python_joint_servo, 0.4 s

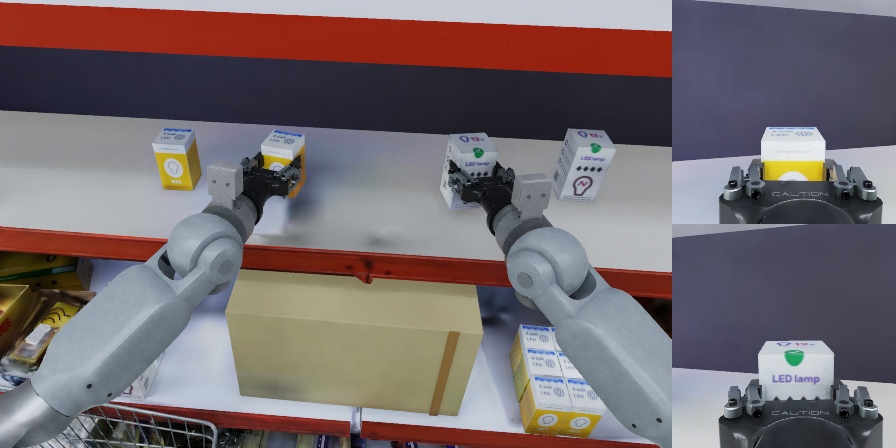R joints 9 40 -20 94 78 -26 29, 766 -246 433, 99 11 -8, 11 -99 0, 61. L joints -16 -55 28 -87 -78 25 -30, 786 78 431, 95 -30 -8, -31 -95 0, 54. Camera 2 11 913, 77 -3 -63, -2 -100 2
right.servo_j([0.161, 0.698, -0.344, 1.632, 1.368, -0.460, 0.509])
right.gripper.move(0.061)
left.servo_j([-0.282, -0.968, 0.487, -1.520, -1.353, 0.434, -0.516])
left.gripper.move(0.054)

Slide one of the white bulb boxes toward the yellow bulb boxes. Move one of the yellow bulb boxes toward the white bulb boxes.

right.servo_j([0.167, 0.781, -0.385, 1.602, 1.329, -0.429, 0.518])
right.gripper.move(0.055)
left.servo_j([-0.284, -1.056, 0.526, -1.446, -1.315, 0.394, -0.494])
left.gripper.move(0.049)
